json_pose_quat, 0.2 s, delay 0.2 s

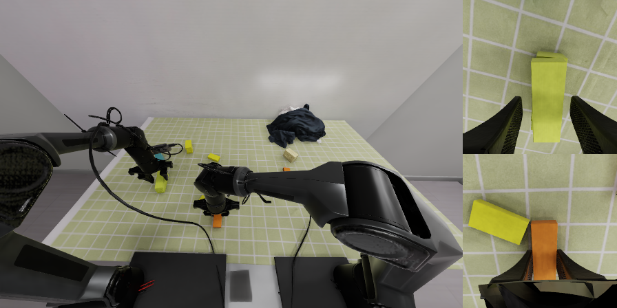R 182 71 19, 0 1 -100, -3 -100 -1, 28. L 311 318 45, 0 0 -100, 24 -97 0, 47. Camera 16 28 504, 68 -1 -73, -1 -100 1
{"right": {"position": [0.182, 0.071, 0.019], "rotation": [0.005, -1.000, 0.017, 0.000], "gripper": 0.028}, "left": {"position": [0.311, 0.318, 0.045], "rotation": [0.001, -0.993, -0.122, 0.001], "gripper": 0.047}}

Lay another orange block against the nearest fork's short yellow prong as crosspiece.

{"right": {"position": [0.182, 0.070, 0.018], "rotation": [0.003, -1.000, 0.017, 0.000], "gripper": 0.045}, "left": {"position": [0.311, 0.317, 0.045], "gripper": 0.000}}
